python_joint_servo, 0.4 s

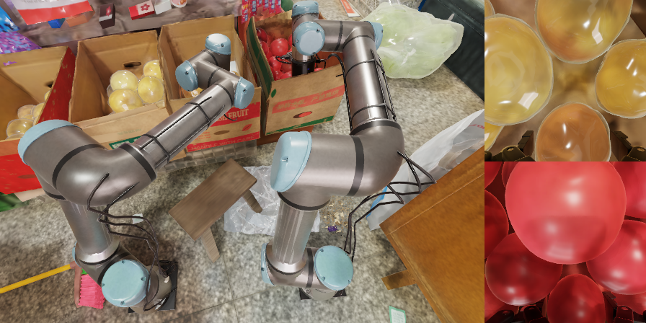R joints 80 -74 72 -73 -98 158, 544 -291 112, -28 -10 -96, 24 -97 3, 64. L joints 51 -70 77 -91 -88 -186, 561 24 42, -6 10 -99, -56 -83 -5, 88. Camera -107 -39 795, 52 -2 -85, -7 -100 -2
right.servo_j([1.400, -1.297, 1.259, -1.270, -1.712, 2.750])
right.gripper.move(0.064)
left.servo_j([0.881, -1.215, 1.347, -1.592, -1.527, -3.241])
left.gripper.move(0.088)

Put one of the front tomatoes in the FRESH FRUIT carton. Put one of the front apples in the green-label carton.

right.servo_j([1.399, -1.305, 1.272, -1.278, -1.712, 2.749])
left.servo_j([0.881, -1.219, 1.355, -1.597, -1.527, -3.242])
